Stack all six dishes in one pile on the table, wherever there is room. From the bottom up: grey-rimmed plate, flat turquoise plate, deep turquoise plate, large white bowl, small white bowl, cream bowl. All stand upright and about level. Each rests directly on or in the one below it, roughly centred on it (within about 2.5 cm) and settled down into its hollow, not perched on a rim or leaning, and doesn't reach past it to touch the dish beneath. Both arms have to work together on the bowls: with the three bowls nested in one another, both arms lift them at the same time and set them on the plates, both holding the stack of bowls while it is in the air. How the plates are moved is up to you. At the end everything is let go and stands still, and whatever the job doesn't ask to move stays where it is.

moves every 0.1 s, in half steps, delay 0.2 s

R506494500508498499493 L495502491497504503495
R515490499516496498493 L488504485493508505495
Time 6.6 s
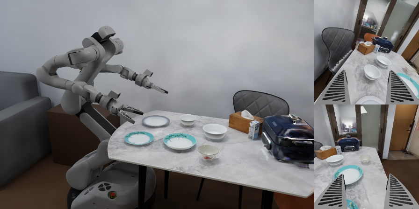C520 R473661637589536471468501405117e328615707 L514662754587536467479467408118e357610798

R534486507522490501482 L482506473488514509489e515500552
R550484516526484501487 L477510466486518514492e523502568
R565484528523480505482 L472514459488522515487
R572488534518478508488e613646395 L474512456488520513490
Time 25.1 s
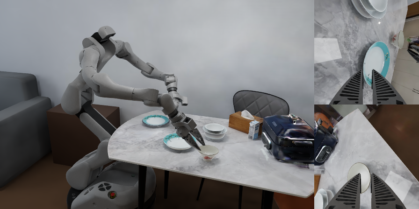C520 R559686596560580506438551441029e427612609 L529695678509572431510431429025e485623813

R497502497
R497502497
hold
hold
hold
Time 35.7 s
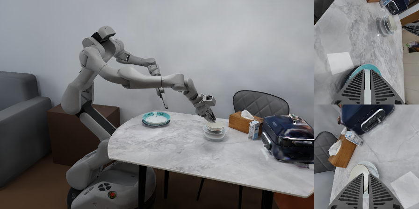C520 R587677661557575532474554420013e459609637 L517688745530569434496432427015e431604850

R501514491 L551488477500498489500
R501514491499498496500 L551488477500498489500
R504514492498498494500 L559494468502498489500
R502520489498498494500 L574488465502498487500
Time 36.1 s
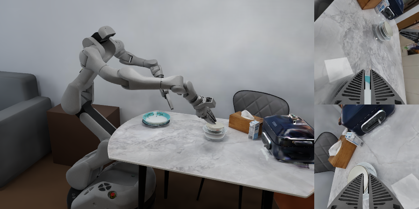C520 R588678660559574533477554419013e458610636 L527687739535567434492432427015e439605849

R501516491 L556488478501498491500
R501516491499498496508 L556486478501498491500
R503518490498498494508 L561490469501498491500
R502522489498498494505 L577484466502496489500
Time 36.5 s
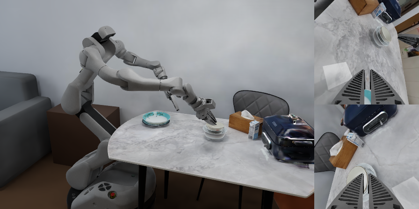C520 R588679659561572534481555419016e457611636 L535687733538566435490433426015e447606846

R501518491 L558482479503496490500
R500518489499498496500 L560478478501498491505
R503520490498498494500 L563490469502498493505
R502522489498498494500 L581480466502496489500
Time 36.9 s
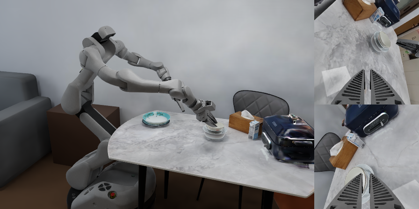C520 R589681658563569535484556418019e456612635 L545687727541565436488434425017e456607843

R499518492 L564474477500496489500
R499512492 L561476474500498494500
R498510494 L565490468502498495500
R499508496 L578478461504498492500
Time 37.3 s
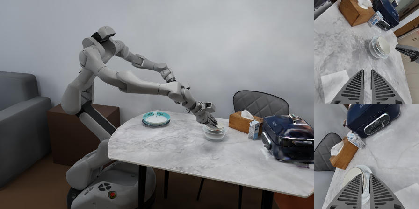C520 R589683657564568536486556418019e455613635 L557687721545565438487437424019e465612837

R499508496 L553478470500498494500
R499508496 L553478470500498494500
R499508496 L558494466
R499508496 L570486458503498497500
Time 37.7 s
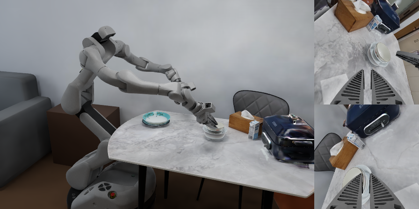C520 R589683657564568536487556418019e455613635 L566686716547565440486438423019e472616831

R499508496 L549484472
R499508496 L548482468
R499508496 L555496465504500499500
R499506498 L562490461506500498500
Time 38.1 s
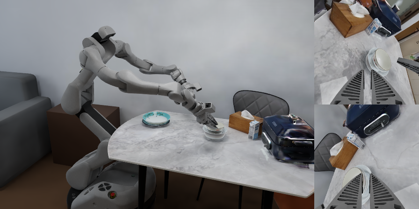C520 R589683657564568535486556418019e455613635 L577685710548565442487440421019e480619822

L549484470
L540488475
L534496477502500499500
L532494476
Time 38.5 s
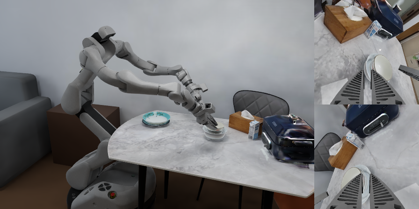C520 R589684657564568535486555418019e455613635 L586685705549567444487442420019e487619814

L527492480
L520496484502500499500
L516498486
L513498489
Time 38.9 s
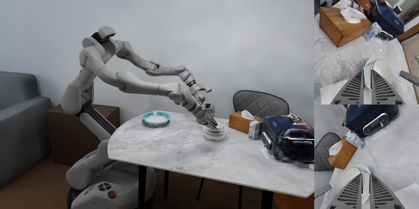C520 R589684657564568535486555418019e455613635 L592684702549567445488442419019e491618809

L512498491
L509498490
L509498490502500499500
L509498490
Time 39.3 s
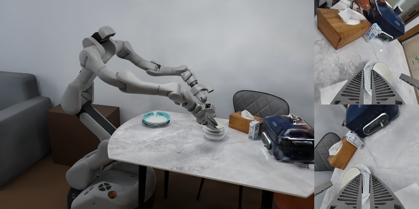C520 R589684657564568535486555418019e455613635 L594684700549567445488443419019e493618806

L506500494
L503500497
hold
hold
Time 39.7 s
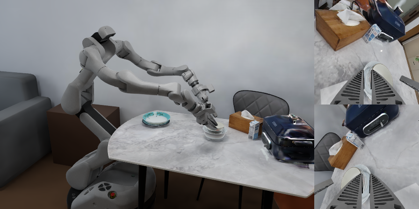C520 R589684657564568535486555418019e455613635 L596684699550568446488443419019e494617805

hold
L499500496
hold
hold
hold
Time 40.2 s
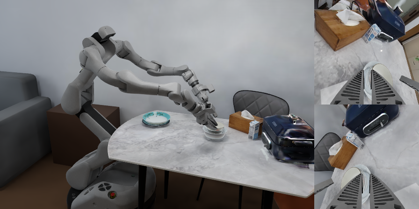C520 R589684657564568535486555418019e455614636 L596684699550568446488443418019e494618804

hold
R501522502 L499522498
R501544502 L498546494
R500552506 L497556492501500502500
R502550510 L497554491
R504538516 L500538487
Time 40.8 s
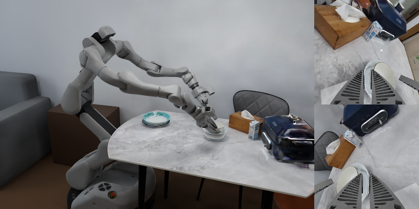C520 R589692657564568535486555418019e456615639 L595693698549568446487444418019e494619802

R502526518 L499528485
R503522520500498500494 L499524485500498500494
R502524518500498500494e514502538 L498522484500498500494
R507506512500500500490 L498512490498500501491
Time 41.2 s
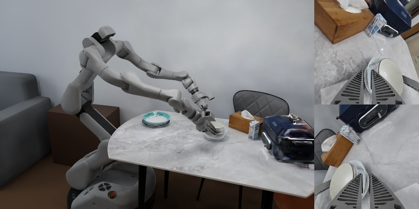C520 R589699660564568535487555418017e458616644 L595698695549568446487444418017e494621800

R506496504500500500492 L501504497498500501492
R504494499500500500495 L503500501500498500494
R502496499500500500495e495502493 L501500502500498500495
R502496499500500500495e494504489 L501498502500500500495
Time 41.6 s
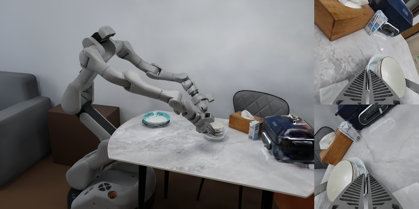C520 R590700661564568536487555418006e459616648 L594700694549568446487444418005e494621798

R501494497500500500495 L500500500500500500495
R502472499500500500504 L500476500500500500504
R502448499 L503452501
R503420497e479502454 L504422501
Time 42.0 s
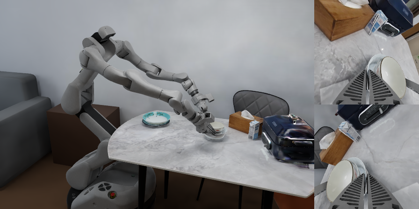C520 R590699661563569535487554417006e459615645 L594699694548569446487445418005e494621799

R501406497e486498467 L504408499
R495452504 L503446501
R495488504 L503480503
R497496503 L504492505
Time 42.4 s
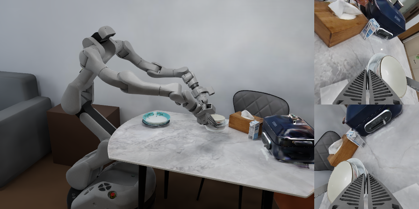C520 R590685661564569535487554417006e456615638 L594686693548569446487445418005e495619800

R499494503 L506492504
R499494503 L505494502
R499494504 L506494504
R499494503 L506494504
R499494503 L506494504
R499494504 L506494504
R501494504 L506492504
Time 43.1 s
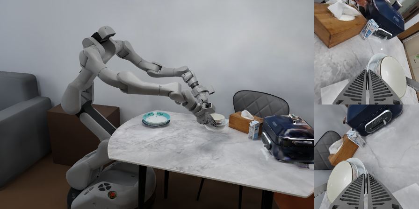C520 R590685661564569535487554417006e456615638 L594686694548569446487445418005e495619801

R501496502 L505494502
R501494502 L504496501
R500494500 L504496501
R500494500 L504496501
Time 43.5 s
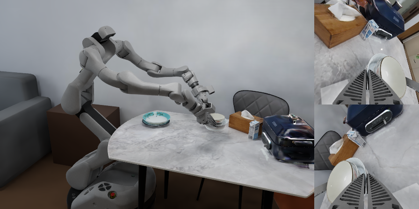C520 R590685661564569535487555417006e456615638 L594685694548569446487445418005e495619801

R500494500 L504496501
R500494500 L504496501
R500494500 L504496501
R501494502 L504496501
R501496502 L503496501
R501496502 L503496501
R501496502 L503498501
R501496502
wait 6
R483498511 L483498512500498500500
R466496523500498500500 L464498524500496500500
R448506532502496499500 L444504533500496500500
R438508535502494499500 L433506537501496502500
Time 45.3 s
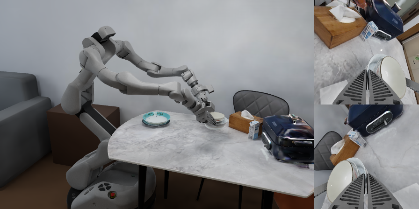C520 R588683663564568535487555417006e452617634 L591683696550568446488444418005e492621804

R450510527 L445510530
R450510527 L447510530501498502500
R444504533501498502500 L440504534502496499500
R453508528 L446508528
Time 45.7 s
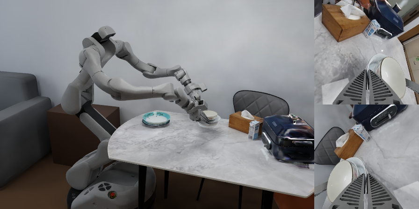C520 R578682669563568537490555417006e443623628 L581682702551568447490443418005e484624813

R451508528501496502500e464528494 L444510529
R444502533e457532492 L438506535501498502500e459486551
R449512531 L443512531e469482543
R449510531501498502500 L446510532
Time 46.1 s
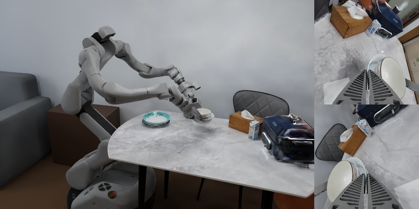C520 R568681675562568538491555417006e436627625 L570681708553568448492443418005e476625821

R446502534500498500500 L438504535501498502500
R453506528 L446510528
R450510527501498502500 L442514529501498502500
R444504533 L436508536e459464547
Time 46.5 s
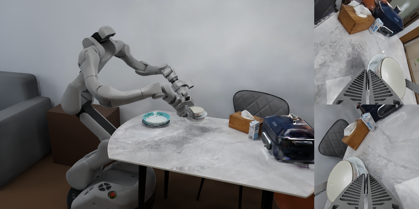C520 R557681682561568539493555416006e427631623 L559681715553568449494444418005e467621831

R453506528502498499500 L444512529e469460539
R451508528 L445512530503498501500
R446504532500498500500e461522503 L436508534
R453508528e470520505 L442514529
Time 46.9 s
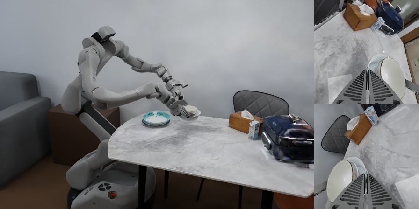C520 R549681687561568541495555417006e421634621 L551680720554567450495443418005e461616837

R447514530 L439520531e463466528
R444506533501498502500 L434512534501498504500e452464532
R452508526 L442516527
R450508527 L440518528
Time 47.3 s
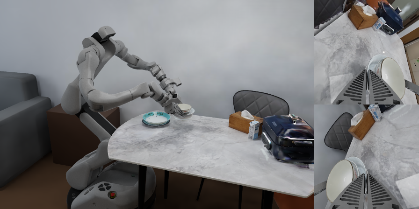C520 R539681694561568542496555416005e414636621 L540680727555567451496443418005e451611843

R446504534503500501500 L436512534501498502500
R453508528 L441518530
R451510528501498502500 L438520529
R444506533 L434514534501500502500
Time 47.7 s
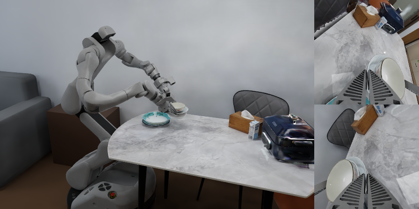C520 R529681699559568543497555417005e408638621 L530680732556568452497443418006e439608847

R453506528 L440516528
R451508528500498500500 L438518529501498504500
R446506534 L434514534
R455508529 L441516530
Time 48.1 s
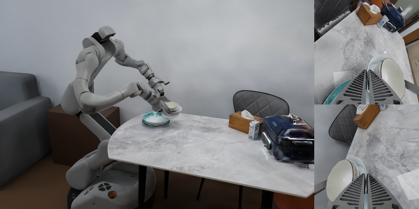C520 R520682705559568543498555416005e402639621 L521681738557567452498444417006e426606850

R453512530503498501500 L439520531501498504500
R446512534e467498497 L432520535
R456512526 L444520527
R459512523501498502500 L446522526499498504500
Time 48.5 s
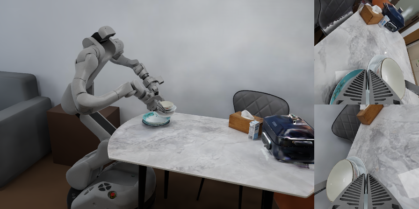C520 R510683712558568544499555417005e396639621 L510682745558567453498444417006e411601850

R457514528 L442522529501498504500
R455522529 L442530529501496504500
R462526524500498500500 L449534525
R478530514 L466536517
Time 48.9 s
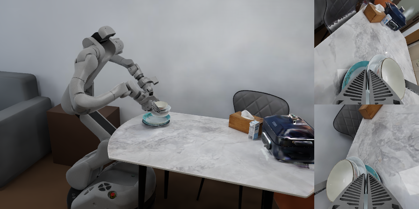C520 R501686717557568545500555416005e391640621 L501685750558567454499444417005e400596849

R490530508 L478538510499498504500
R497530503 L489536504
R501528502 L494532502
R501516502502502499514 L498520501501500502514
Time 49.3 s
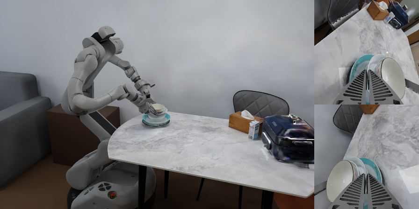C520 R498692719557569546502555416005e387641622 L497692752558568455501444417005e395595848

R500506500502502499507 L498508501501500502507
L494504496
L491502493
L491502493
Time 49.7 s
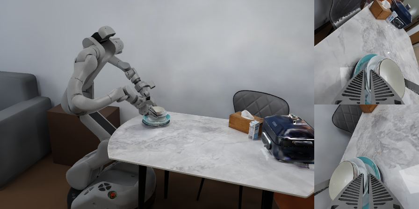C520 R498693719557568546501555417013e386641623 L498693753558568456502445417012e396596848

L491502493
R501490491 L492490501
R501478485 L491478510
R503462478 L486472516
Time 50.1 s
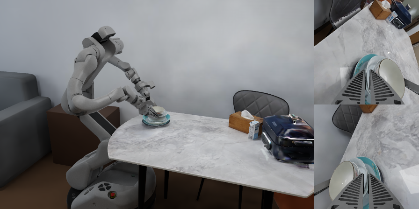C520 R498693718557568546501555417013e386640622 L498692753559568456502444417012e395594848

R503456473 L485468518
R504442469498500501508 L484452521501502502508
R504428464498500501508 L483440523501502502509
R505416466499500496535 L481432524499500504535
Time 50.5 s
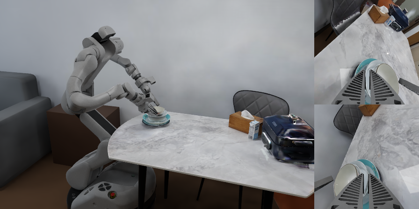C520 R497684714556568546500556417015e387635617 L499682758559567456501444417015e392585848

R504416469499500496531 L481430524500500506531
R501450480497500499516 L481464511499502504516
R505484490 L481498500
R503496497 L487506498
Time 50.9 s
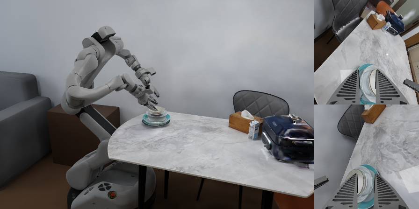C520 R498670708557568546501555417048e389628611 L498668763559567455501444417049e387572846

L490506497
L490506497
L490506497
L492506496
L492506496
L490506497
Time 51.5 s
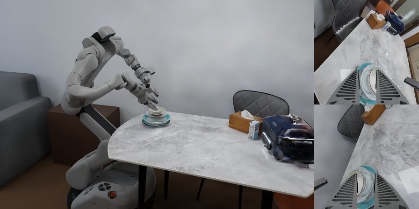C520 R498669708557568546501555417048e390627610 L498669763559567456502444417049e386570845

L490506497
L490506497
L492506496
L492506496
L495504498
L493504498
L495504498
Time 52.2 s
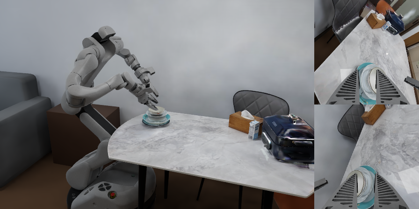C520 R498669708557568546501555417048e390627610 L497669763559568455502444417049e386570845

L497504497
L496504499
L498502501
hold
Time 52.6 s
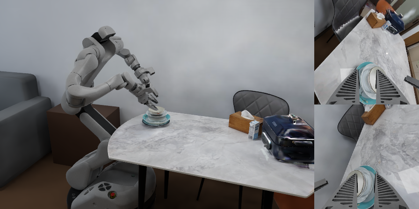C520 R498669708557568546501555417048e390627610 L497669762558568455502444417049e386570845

hold
hold
hold
hold
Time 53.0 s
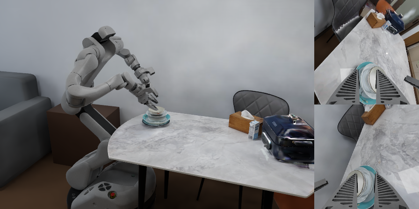C520 R498669708557568546501555417048e390627610 L497669762558568455502444417049e386570845

hold
hold
hold
hold
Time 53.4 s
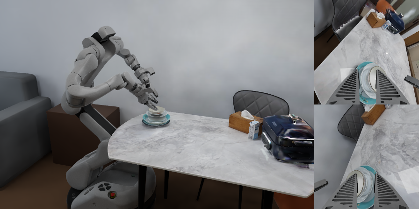C520 R498669708557568546501555417048e390627610 L497669762558568455502444417049e386570845

hold
hold
